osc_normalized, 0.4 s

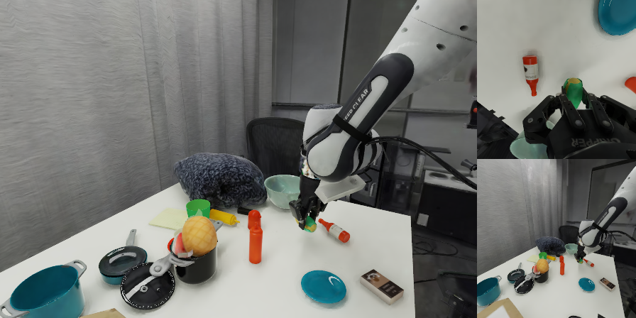R 557 -212 64, 9 -9 -99, 48 88 -3, 34. Camera 368 447 487, 51 -80 -32, -84 -54 -1

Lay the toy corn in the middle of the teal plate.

[0.005, 0.001, 0.002, 0.000, 0.000, 0.000, 1.00]
